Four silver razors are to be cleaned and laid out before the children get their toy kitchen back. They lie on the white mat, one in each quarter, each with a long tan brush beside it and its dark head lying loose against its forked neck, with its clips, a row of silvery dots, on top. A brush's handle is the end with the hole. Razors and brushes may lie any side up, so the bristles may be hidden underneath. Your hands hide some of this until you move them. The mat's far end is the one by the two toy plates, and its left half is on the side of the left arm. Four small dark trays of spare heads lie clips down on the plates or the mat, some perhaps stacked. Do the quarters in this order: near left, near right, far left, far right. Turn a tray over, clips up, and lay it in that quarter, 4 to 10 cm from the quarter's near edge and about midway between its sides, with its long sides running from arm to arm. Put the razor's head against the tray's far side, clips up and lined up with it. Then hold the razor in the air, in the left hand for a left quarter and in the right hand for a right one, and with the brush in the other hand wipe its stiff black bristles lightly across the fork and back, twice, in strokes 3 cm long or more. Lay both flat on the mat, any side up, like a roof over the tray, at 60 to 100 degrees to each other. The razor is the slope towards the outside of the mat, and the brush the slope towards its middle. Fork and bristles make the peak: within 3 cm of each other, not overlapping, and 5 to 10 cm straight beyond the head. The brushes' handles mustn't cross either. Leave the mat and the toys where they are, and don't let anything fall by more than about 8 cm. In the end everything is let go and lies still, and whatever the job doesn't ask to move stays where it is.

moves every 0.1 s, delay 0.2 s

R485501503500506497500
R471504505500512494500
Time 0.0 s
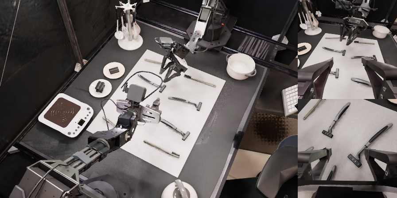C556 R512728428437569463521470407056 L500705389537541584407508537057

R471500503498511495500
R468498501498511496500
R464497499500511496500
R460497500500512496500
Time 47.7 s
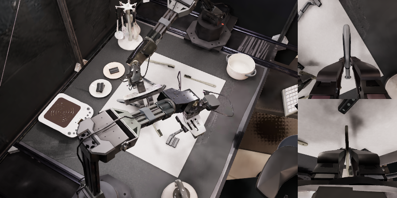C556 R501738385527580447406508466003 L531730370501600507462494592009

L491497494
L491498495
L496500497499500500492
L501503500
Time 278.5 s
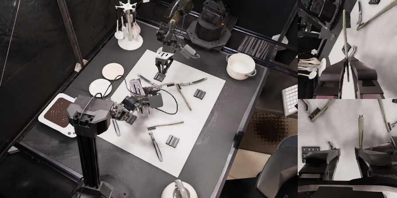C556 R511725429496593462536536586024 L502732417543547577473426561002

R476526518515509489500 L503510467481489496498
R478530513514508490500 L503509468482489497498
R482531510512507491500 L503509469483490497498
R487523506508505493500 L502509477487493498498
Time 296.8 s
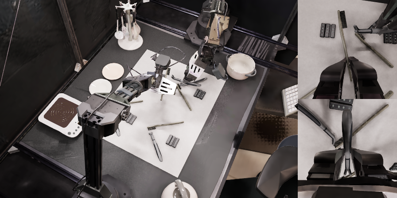C556 R536733427470595492531517593009 L514736419529585543410510542002

L508496494
L503500488500502501498
L496504482498501501498
L493505479497501501498
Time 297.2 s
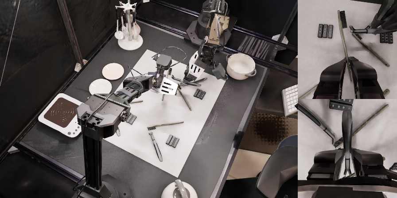C556 R536733427470595492531517593009 L516735418530585543411510544002

L493503478
L492502478498501501498
L492502478498501502498
L489503482498500502498
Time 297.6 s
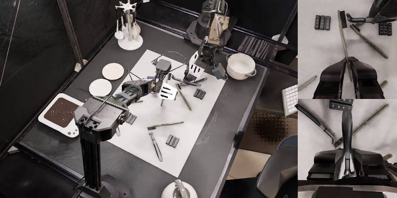C556 R536733427470595492531517593009 L514736412530587540411511544002

L486503487498499501498
L486502490498498501498
L485503492498498501498
L485503494499498501498
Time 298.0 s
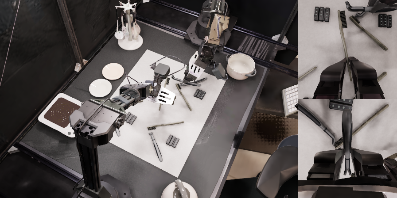C556 R536733427470595492531517593009 L512737407529588538411510544002

L486503494499497500498
L491504497
L494506500
L495506500499499501498
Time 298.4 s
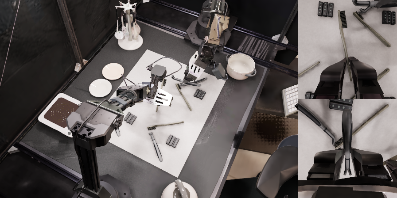C556 R536733427470595492531517593009 L509737406528588538410510542002

L495506500
L495505500
L495504500
L496503500
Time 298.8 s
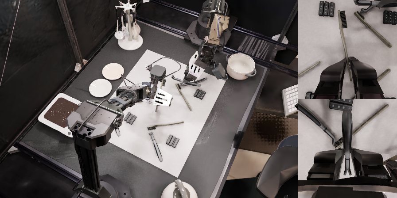C556 R536733427470595492531517593009 L509738406527588538410510541002

L496503500
L497503500
L498502499
L499502500
L499502500
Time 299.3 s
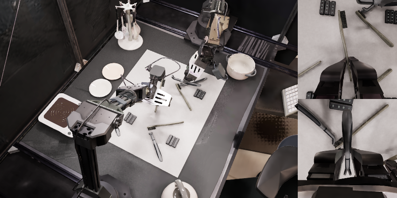C556 R536733427470595492531517593009 L508738407527588538409510541002

hold
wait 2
L499501501498503500498
L499500502496505500498
L499498505497508501498
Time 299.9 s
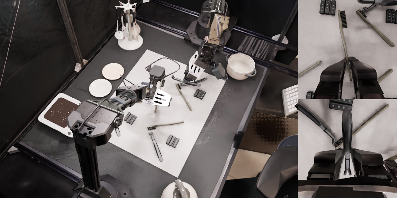C556 R536733427470595492531517593009 L508739406527589537410510542002

L500496509500509502498
L502496509502510502498
L503496509503510502498
L502496507502506501498
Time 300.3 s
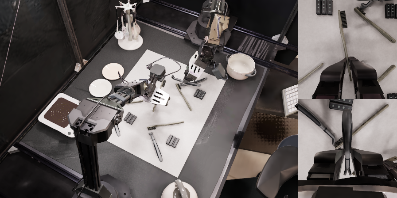C556 R536733427470595492531517593009 L507739408528590532415508551002

L501496505
L501498502
L501496503
L501497503
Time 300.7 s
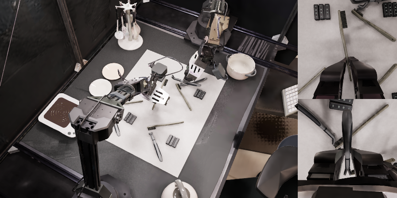C556 R536733427470595492531517593009 L507739409529590532417507555002

L501497502
L501498502
L501498502
L501498501
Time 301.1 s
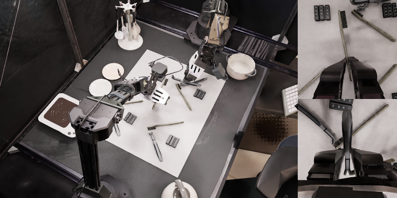C556 R536733427470595492531517593009 L507738410529590532417507556002

hold
hold
L502499505
L503499509502500500498
L507495507502501500498
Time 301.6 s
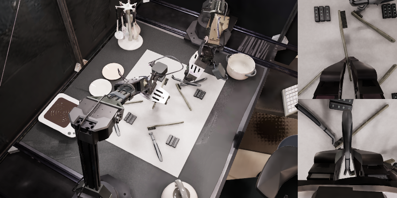C556 R536733427470595492531517593009 L508738410529590533417507556002

L509491504503502499498
L508495498
L506499493500502500498
L509499499
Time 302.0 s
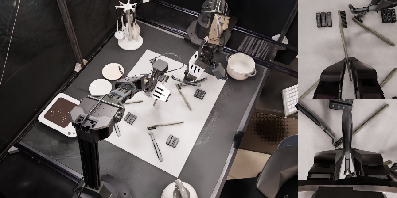C556 R536733427470595492531517593009 L509737413530589534418506556002

L510500507501501500498
L511499514
L511499516502501499498
L512497516503501499498
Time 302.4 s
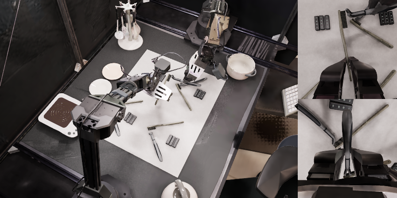C556 R536733427470595492531517593009 L511736415530589535418505557002

L512496516503501499498
L506497515503499499498
L499501512
L494501500499498500498
